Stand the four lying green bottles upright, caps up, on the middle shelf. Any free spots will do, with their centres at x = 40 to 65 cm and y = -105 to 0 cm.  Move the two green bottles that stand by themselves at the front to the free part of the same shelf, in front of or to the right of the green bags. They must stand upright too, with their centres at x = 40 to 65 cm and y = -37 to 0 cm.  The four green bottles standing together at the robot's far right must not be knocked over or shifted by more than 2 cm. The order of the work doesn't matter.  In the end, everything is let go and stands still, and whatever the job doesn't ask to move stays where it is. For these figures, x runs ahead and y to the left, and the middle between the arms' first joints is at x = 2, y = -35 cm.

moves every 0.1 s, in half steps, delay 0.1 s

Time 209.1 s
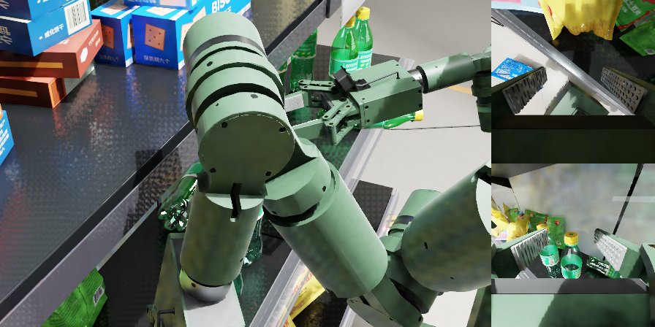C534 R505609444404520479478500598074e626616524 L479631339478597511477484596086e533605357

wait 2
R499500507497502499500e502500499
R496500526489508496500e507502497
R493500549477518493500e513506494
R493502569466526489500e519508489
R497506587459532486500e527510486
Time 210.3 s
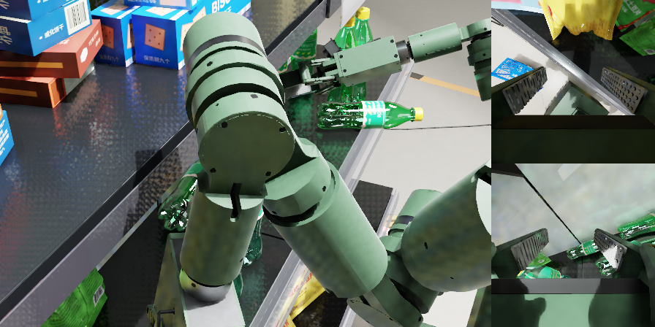C534 R508616486408538512534560573074e638620519 L479631339478597511477484596086e533605357

R571562635437562486500e550506475
R587568628438564488500e555504476
R602572617442566488500e552502475
R612570605448568490500e550500474
R619568591450566491500e548498474
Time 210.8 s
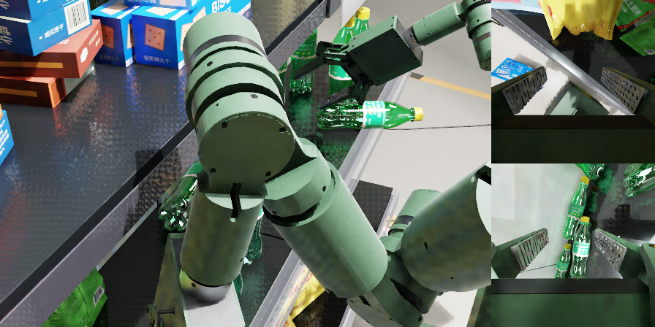C534 R532635522431563535566575495074e652621512 L479631339478597511477484596086e533605357

R620562574456562493500e546496475
R616554560464558492500e540496478
R609546548468554492500e532496479
R597536536476546495500e531494482
R579528526483536497500e530494484
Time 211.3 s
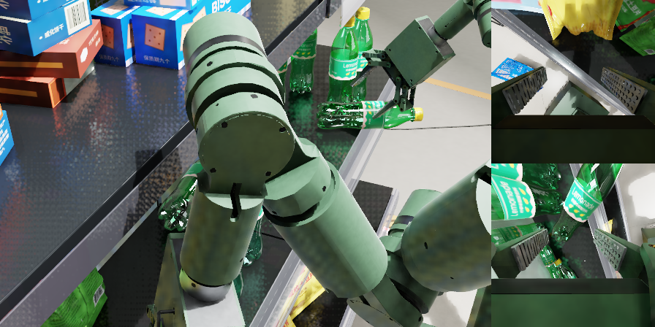C534 R564650540458581540549558434074e663620506 L479631339478597511477484596086e533605357

R557520516486528498500e517496490
R532510508493516499500e508498494
R510504502e504500498
hold
hold
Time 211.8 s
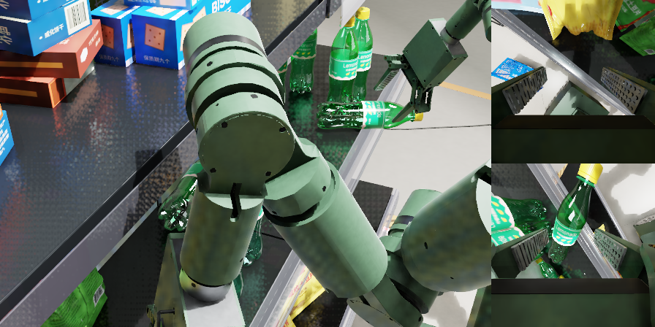C534 R575654543466585540537551422074e666619503 L479631339478597511477484596086e533605357

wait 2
R497508508496514500500
R493514514491526500500
R488516516491528500500
R488518516493528499500
R489518514494526501500
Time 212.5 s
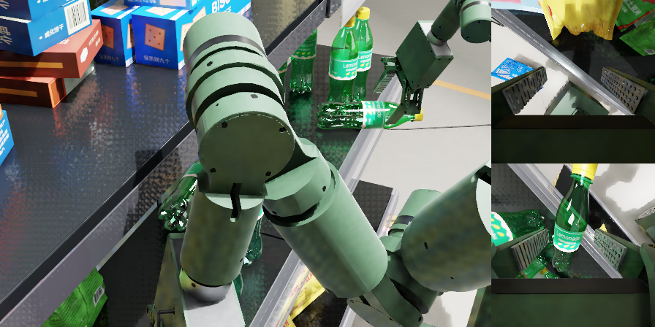C534 R574657546475588541522546414074e657622501 L479631339478597511477484596086e533605357

R489518514494524501500
R490518511494520501500
R490518511494518501500
R494512507497510499500
R495508504500504500500
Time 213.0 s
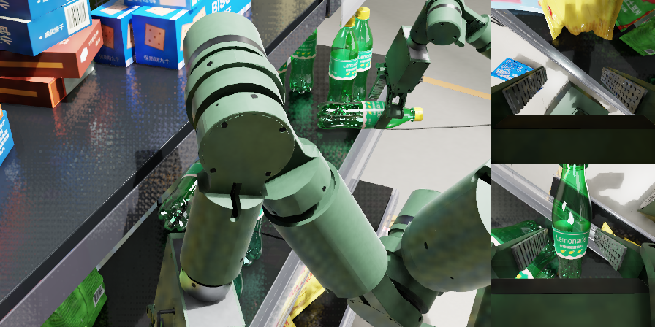C534 R571662550483590540504541409074e647624499 L479631339478597511477484596086e533605357

R495510504498504501500
R497508503498504501495
R497506503500504500495
R498504501500502500495
R500500500500500500489
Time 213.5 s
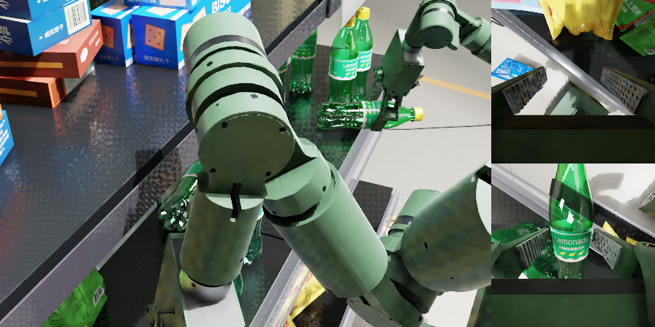C534 R570664551484590540501541409070e646624499 L479631339478597511477484596086e533605357

R500500500500500500489
R500500500500500500489
R500500500500500500489
R500500500500500500495
R498490496510490507489
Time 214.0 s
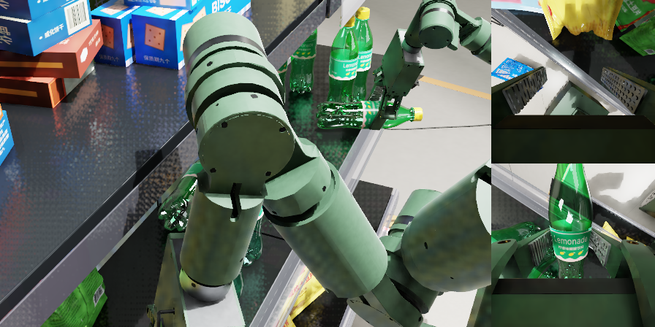C534 R570664551484590540501541409058e648624499 L479631339478597511477484596086e533605357

R496480491522480514495
R501482487524478515495
R502486486522478514495
R503488488522478514505
R502488486524480514500
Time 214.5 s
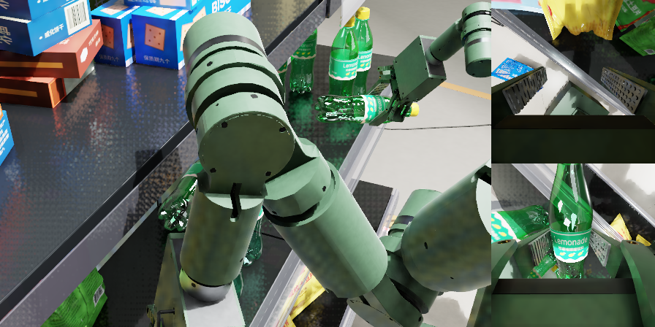C534 R568659548463577552509559420058e669618497 L479631339478597511477484596086e533605357

R504488485524480514500
R502488486524478514500
R505498491513486505500
R505504498
hold
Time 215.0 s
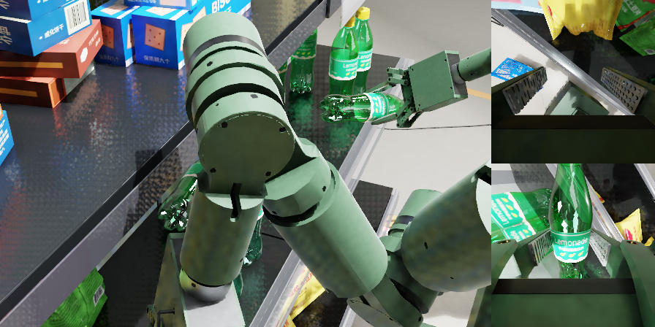C534 R568656545447563557514573433058e689607499 L479631339478597511477484596086e533605357

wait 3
R492496497503496501500e501500502
R467486490512486501500e494504507
R437472482521474502500e483510516
R412456469531462501500e476516524
R395444455542452501500e467518530
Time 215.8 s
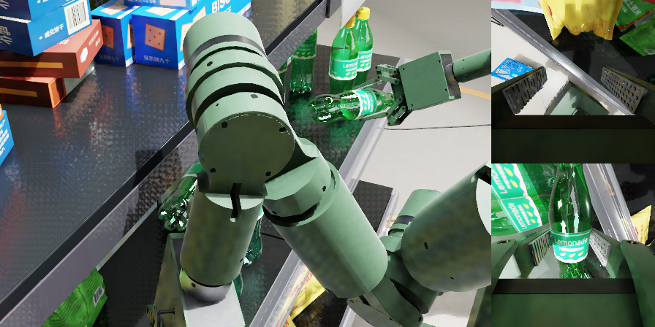C534 R558651542437555555523581446058e687608502 L479631339478597511477484596086e533605357

R383436438548446500500e462520537
R378430418557440501500e454520540
R383428399567436503500e453516543
R394434385574438504500e449514547
R408444372580438504500e444512547
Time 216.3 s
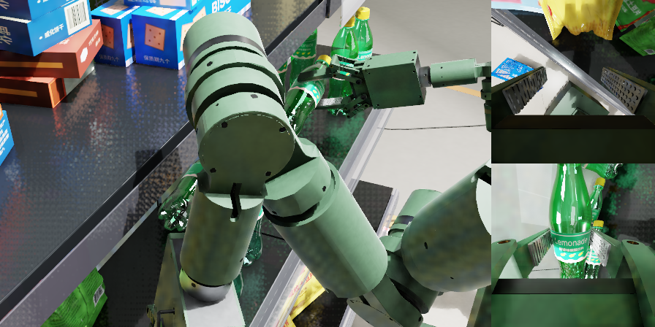C534 R525633519410528533534592516058e676613512 L479631339478597511477484596086e533605357

R426460362583440505500e446508546
R446478364581444506500e448504545
R464496369579446506500e451500543
R479512383576450508500e456496539
R489526402569456509500e461496535
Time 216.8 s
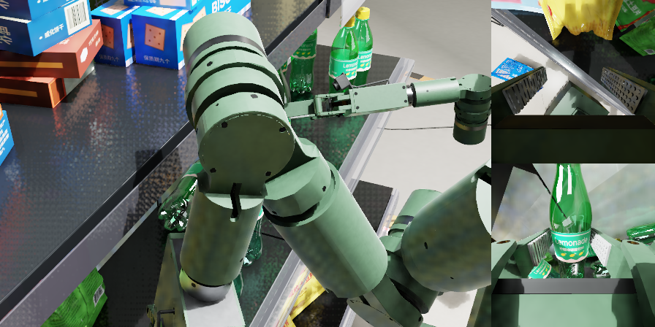C534 R509626481401512492499547588058e662615524 L479631339478597511477484596086e533605357

R498532422561464508500e465494531
R504532441549472507500e472494526
R504528459536478506500e479494518
R502518479521488504500e489498509
R500506496507496501500e497498503
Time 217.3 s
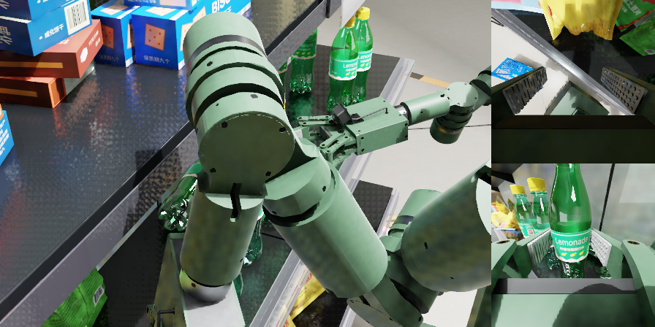C534 R510634463406515470470501595058e654613531 L479631339478597511477484596086e533605357

hold
hold
hold
hold
R500512500
R500522500
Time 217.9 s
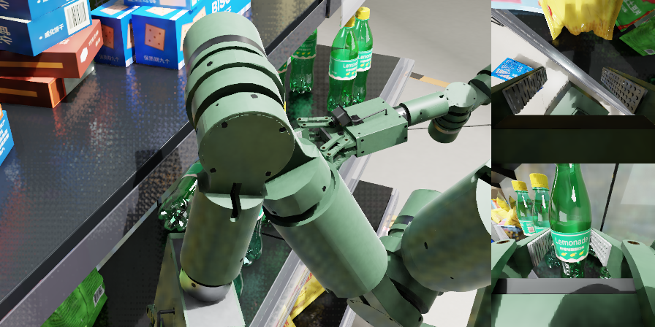C534 R510635463406515469468500595058e654613532 L479631339478597511477484596086e533605357

R500518500
R500512500
R500510500
R500508500
R500504500500500500518
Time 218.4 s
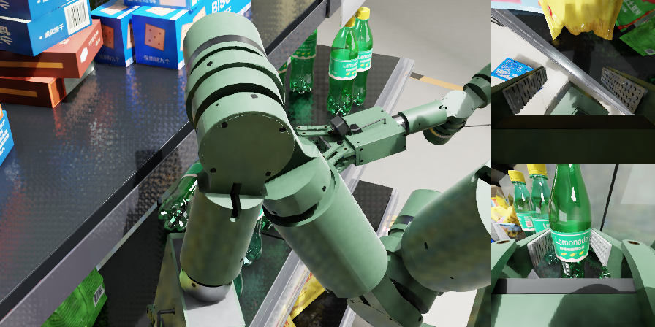C534 R510639463406515469468500595059e652613533 L479631339478597511477484596086e533605357

R502502499499500498518
R505498502499500498514
R508492503
R515490504
R520488506
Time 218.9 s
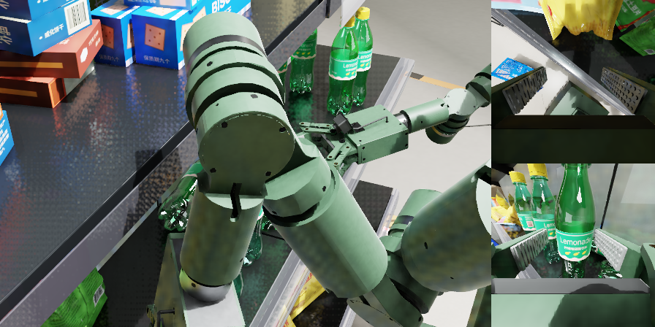C534 R511638463406516469468500595075e653612533 L479631339478597511477484596086e533605357

R520486506
R520486506
R520486506
R520486506
R521486508
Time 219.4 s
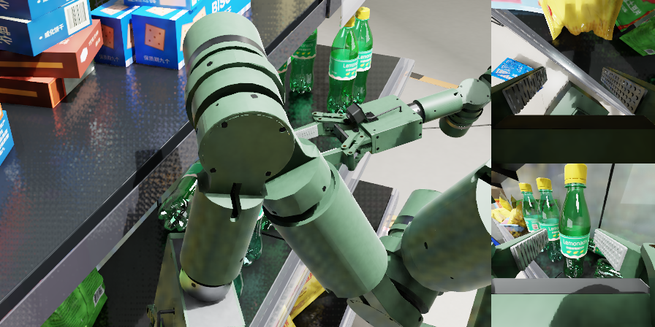C534 R517634465406516469468500595075e659610535 L479631339478597511477484596086e533605357

R521486508
R520488506
R520488506
R521486508
R521486508
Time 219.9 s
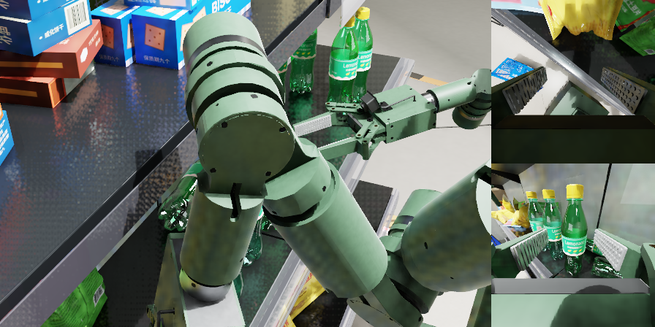C534 R522630467406516469468500595075e665606537 L479631339478597511477484596086e533605357

R520486506
R520486506
R518490505
R512494503
R505496502
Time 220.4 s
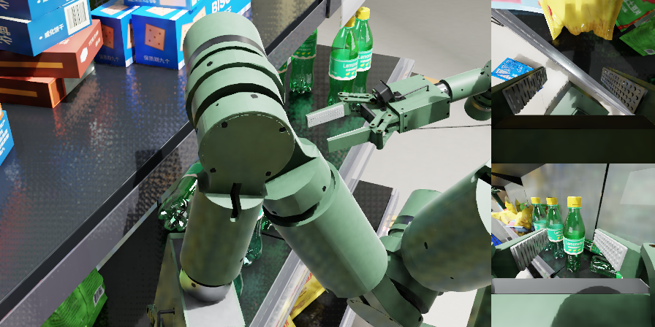C534 R527627468406516469468500595075e669603539 L479631339478597511477484596086e533605357

hold
hold
hold
R496500502498502501500e498502496
R485498511488506499500e497508493
R473494523478512495500e492514488
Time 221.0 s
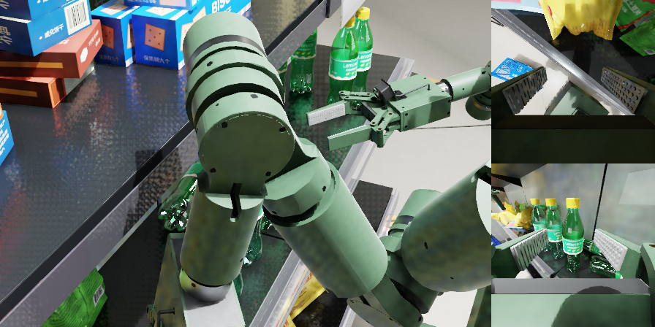C534 R527626469406515470470502595075e670603539 L479631339478597511477484596086e533605357

R463490534468516492500e488518483
R453490543458520490500e485524476
R445492553449524490500e482528469
R442494556441526489500e478530466
R441496564433528488500e476532460
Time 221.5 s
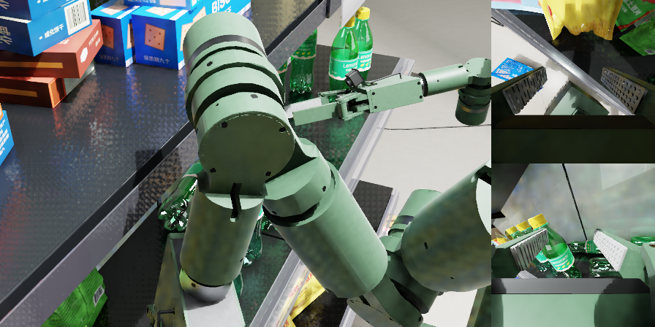C534 R514625481403515483490542590075e666609532 L479631339478597511477484596086e533605357

R441500565427528489500e473532455
R443508565421530489500e470532452
R448514560415530492500e467530449
R453520552413530491500e466528447
R456528544411530491500e463526446
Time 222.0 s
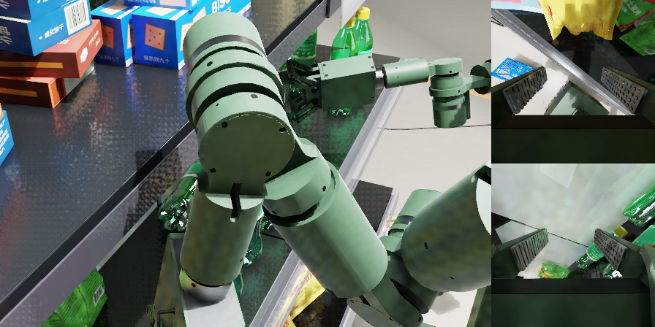C534 R499627499402519499517593533075e658617520 L479631339478597511477484596086e533605357

R458530529409528492500e462522445
R464534518411524491500e464520444
R468534506412524495500e467516445
R470536496415522496500e468512448
R474532485421520495500e470508452
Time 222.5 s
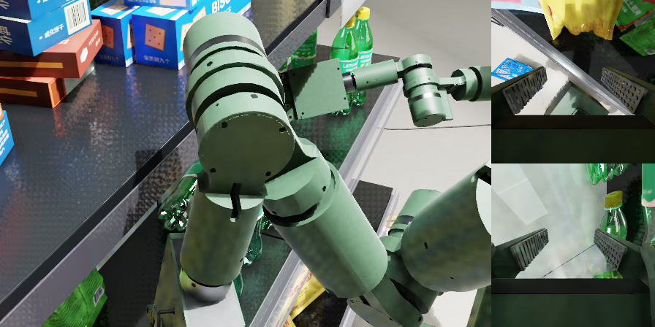C534 R489637505404528503522580445075e648623505 L479631339478597511477484596086e533605357

R478526479428518495500e471506454
R480522474435514496500e475504459
R482518473444512497500e478502466
R487512475455508498500e483500472
R491508480469506499500e488500479
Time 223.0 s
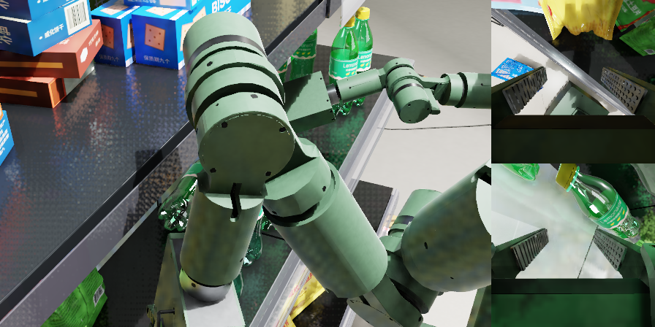C534 R484644499406533497513530406075e641624494 L479631339478597511477484596086e533605357

R493504490482504499500e492500488
R497500497493500499500e497500497
hold
hold
hold
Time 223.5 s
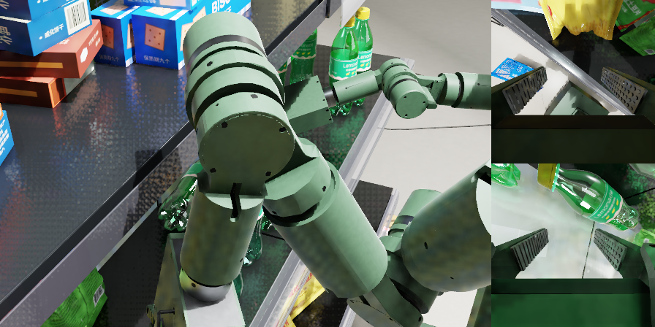C534 R483645497406533495512519402075e639624493 L479631339478597511477484596086e533605357

hold
R498508490510492493500
R495516483520486485500
R493514484521482484500
R492514482521480484500
R493516484524482481500
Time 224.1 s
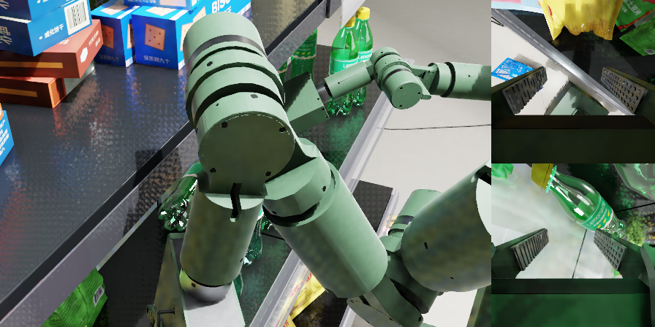C534 R482649493411545490525529408075e633623501 L479631339478597511477484596086e533605357

R493514484524480481500
R492512482523480483500
R491512484523480483500
R492514486522480481500
R492514488522482481500
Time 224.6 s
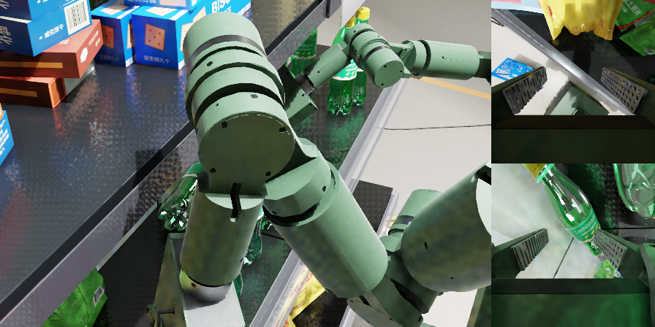C534 R480654488424563486549542423075e618619512 L479631339478597511477484596086e533605357

R492512486523480483500
R491512484523480483500
R490514487522480481500
R490516487522480481500
R490516487522482481500
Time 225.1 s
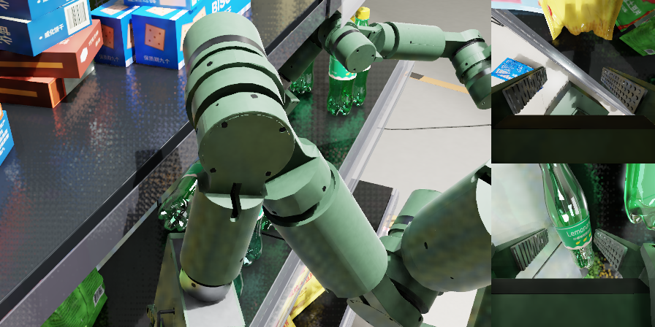C534 R478659485440579489570545445075e601610515 L479631339478597511477484596086e533605357

R491516489522480481500
R490514493520482485500
R489514496517488488500
R492510497512492492500
R495506498507494495500
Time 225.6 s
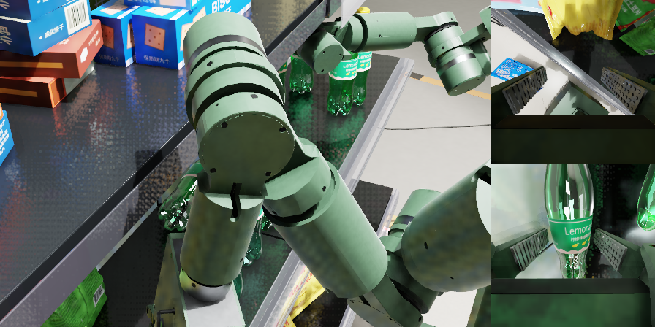C534 R476664483454589497583542465075e587601511 L479631339478597511477484596086e533605357

R497504499503496497495
R499500498500498500495
R500500500500500500495
R501502502500500500489
R500500500500500500489
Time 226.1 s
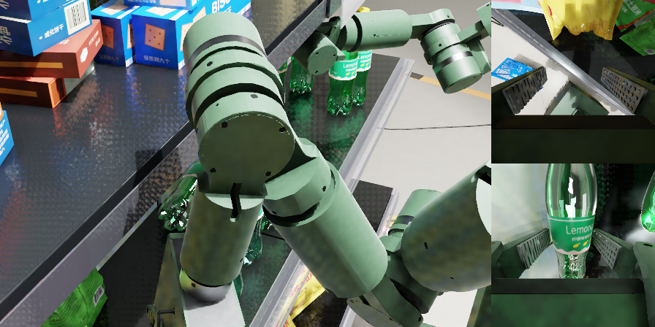C534 R476665483455589497585542467068e585600510 L479631339478597511477484596086e533605357

R502500499500500500489
R500500500500500500489
R500502500500500500495
R503490501499500507489
R507478501499500513495
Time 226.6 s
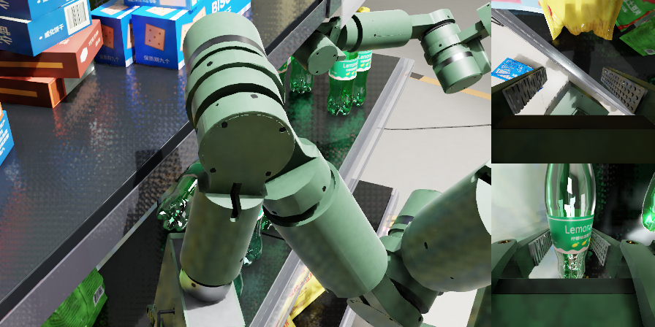C534 R476664483454589497584543467057e586600510 L479631339478597511477484596086e533605357

R510476502500500515495
R510478502499500518495
R511478504500500520505
R513480505499500518500
R513480505497500519500
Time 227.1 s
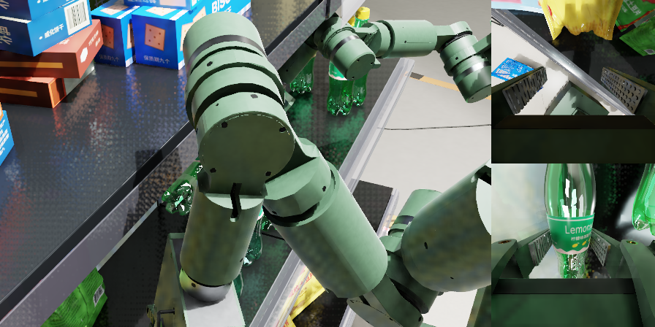C534 R478657483440580497576556467057e597608515 L479631339478597511477484596086e533605357

R513480505498502521500
R515482504499502522500
R517482503499500522500
R517482503500500520500
R515482504499500522500
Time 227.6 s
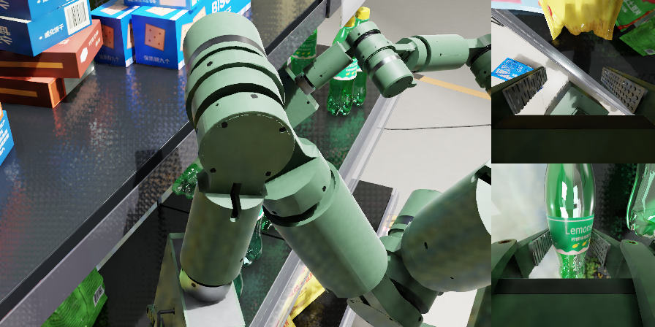C534 R481650484424565496562571466057e614615518 L479631339478597511477484596086e533605357

R517482503499500522500
R518484507499500522500
R518482505499500522500
R519484504499502522500
R517482503499502522500
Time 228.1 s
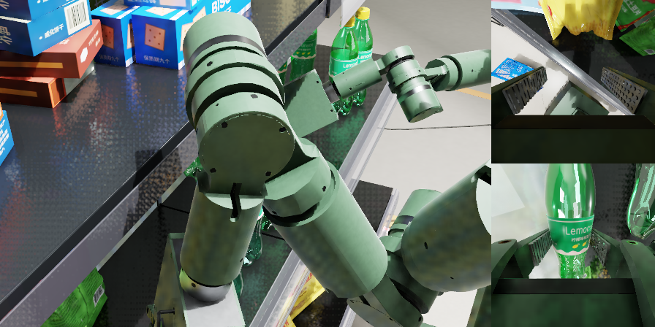C534 R485644485411545496544583465057e631620517 L479631339478597511477484596086e533605357

R518486505499500522500
R511494504499500513500
R505504502
hold
hold
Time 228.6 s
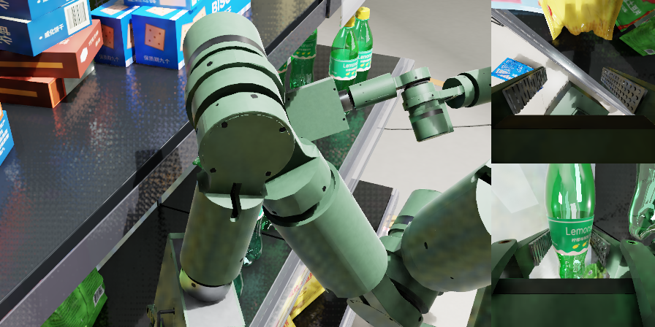C534 R488641486406534496533588465057e641622512 L479631339478597511477484596086e533605357

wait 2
R499498498507496501500e499498507
R491492495530488504500e486494524
R483486492561478508500e472486545
R480482494584472513500e462478563
R478484501602468514500e455470572
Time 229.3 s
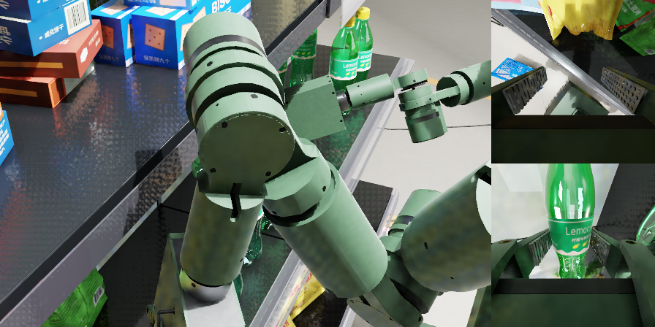C534 R485639484405530495530595501057e637619519 L479631339478597511477484596086e533605357

R482490508612466516500e453462578
R487494519615468517500e458454578
R490502531614472515500e463450573
R494504536605474515500e469450564
R497506538589478513500e478454554
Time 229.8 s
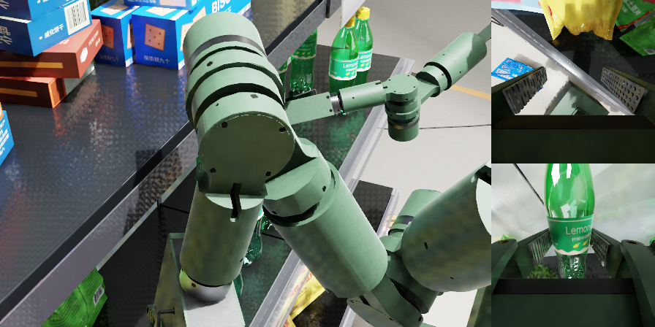C534 R481638488403522494503541591058e626609539 L479631339478597511477484596086e533605357

R500508535565486508500e485464540
R499504522537492505500e492480521
R500500509514496502500e499492507
hold
hold
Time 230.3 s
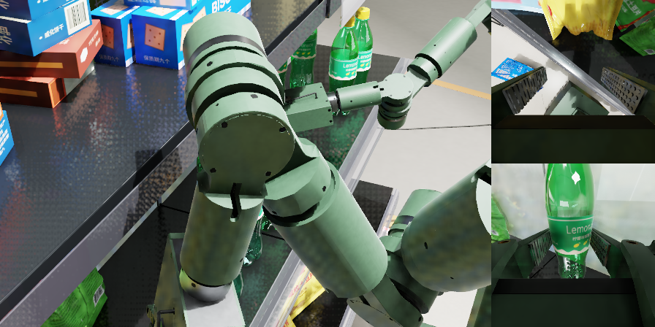C534 R481639494402519493492500600058e623602546 L479631339478597511477484596086e533605357

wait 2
R500512500
R500524500
R499520498
R499512498
R500508500
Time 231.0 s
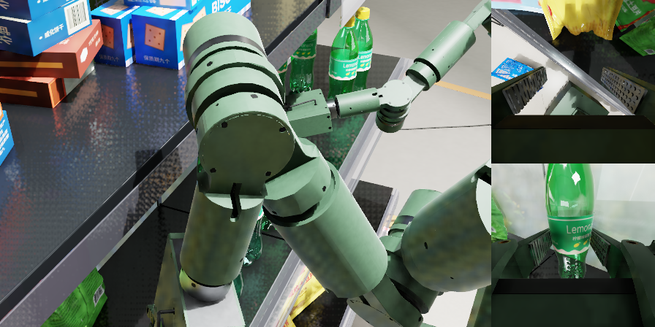C534 R481642495402519493492499600058e623602546 L479631339478597511477484596086e533605357

R500506500
R502504499498500501519
R502502499498500501519
R504498500500500500515
R509494500
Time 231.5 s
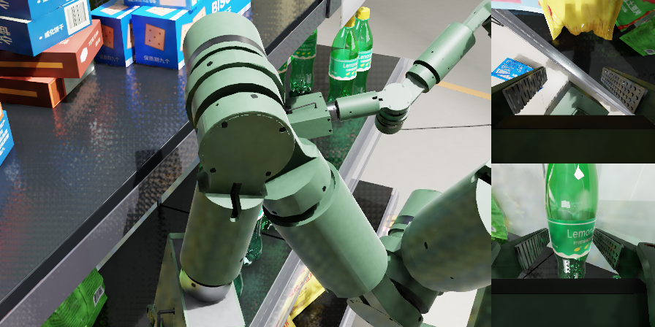C534 R482643494402518492492500600073e623603545 L479631339478597511477484596086e533605357

R516490502
R521486502
R521486504
R521486504
R522486501
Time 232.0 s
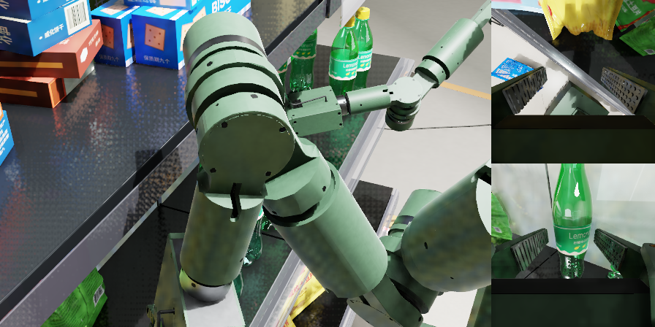C534 R486640495402518492492500600075e627602548 L479631339478597511477484596086e533605357

R522486501
R516490502
R512492501
R507496501
hold
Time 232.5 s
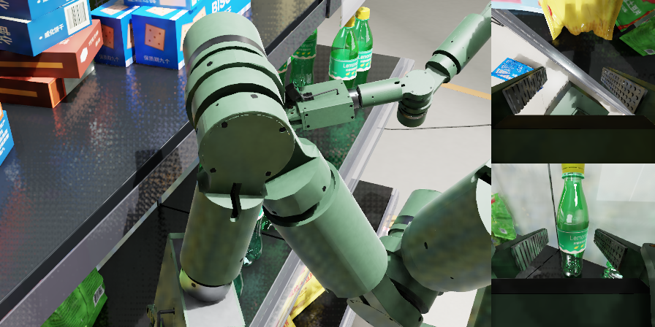C534 R491637495402518492492500600075e631601549 L479631339478597511477484596086e533605357

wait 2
R505494502484508498500e507510490
R520484511445528494500e526532469
R544492526404552490500e550554441
R577526545383568482500e570562421
R603566550384572475500e581552416
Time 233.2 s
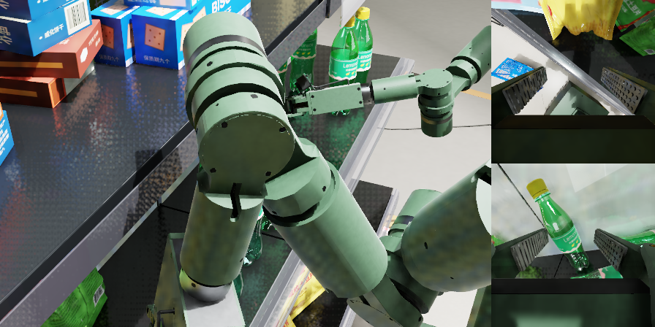C534 R498636501404525511523551583075e639608541 L479631339478597511477484596086e533605357

R608580537404562477500e574536426
R579558515443538484500e551518451
R532524503482514493500e518506481
R504504498
hold
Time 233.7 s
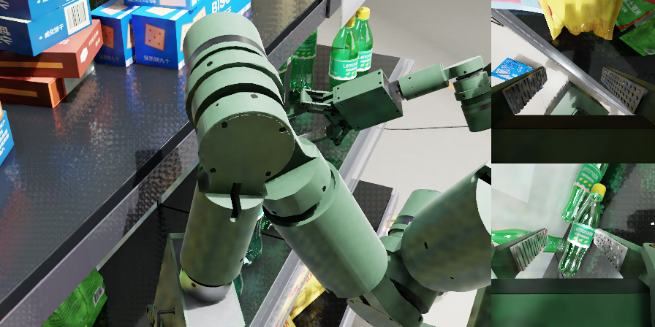C534 R517649508417550525555579527075e652616527 L479631339478597511477484596086e533605357

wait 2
R494510501490502491500
R488518503481504482500
R484516503479504483500
R481516502477504484500
R482516504479504483500
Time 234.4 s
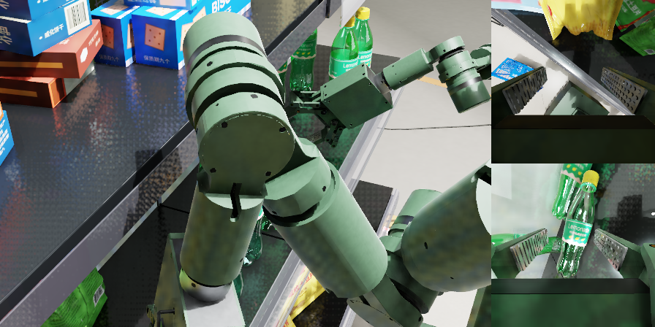C534 R515653508425563519566574514075e644616528 L479631339478597511477484596086e533605357

R482516504481504482500
R482518504481504482500
R481518502480504485500
R484518503483504486500
R484516503485504487500
